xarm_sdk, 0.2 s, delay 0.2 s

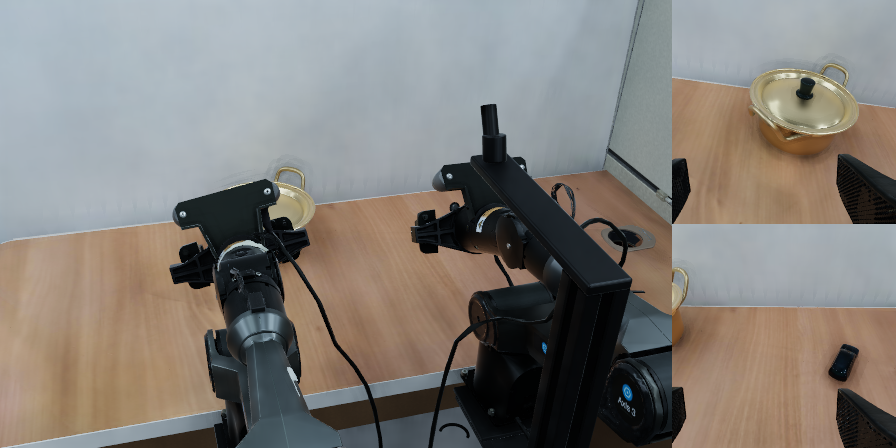R 190 -148 133, 89 4 -46, 3 -100 -3, 88. L 185 145 145, 92 -5 -39, 2 -98 18, 87. Camera -640 216 693, 82 -20 -53, -23 -97 1
right.set_servo_cartesian([189.6, -147.5, 132.9, -176.5, -62.8, -1.7])
right.set_gripper_position(830)
left.set_servo_cartesian([185.4, 144.6, 145.4, 155.7, -64.6, 23.5])
left.set_gripper_position(819)

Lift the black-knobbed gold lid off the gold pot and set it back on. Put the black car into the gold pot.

right.set_servo_cartesian([222.1, -161.9, 133.8, -175.7, -43.1, -8.4])
right.set_gripper_position(747)
left.set_servo_cartesian([217.2, 136.1, 156.8, 169.5, -47.3, 8.3])
left.set_gripper_position(688)
